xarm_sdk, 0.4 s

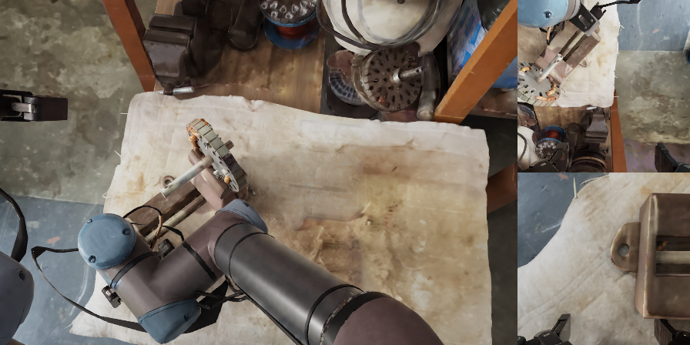R 236 215 21, 0 -1 -100, 73 -68 1, 87. L 371 322 438, 51 -1 -86, -1 100 -2, 88. Camera 75 -14 1010, 38 5 -92, 12 -99 0
right.set_servo_cartesian([236.1, 215.4, 21.0, 179.6, 0.1, 47.2])
right.set_gripper_position(845)
left.set_servo_cartesian([371.1, 322.2, 438.4, -178.7, 30.6, -178.8])
left.set_gripper_position(850)

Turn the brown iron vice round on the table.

right.set_servo_cartesian([257.9, 247.3, 21.1, 178.5, 0.3, 39.8])
right.set_gripper_position(847)
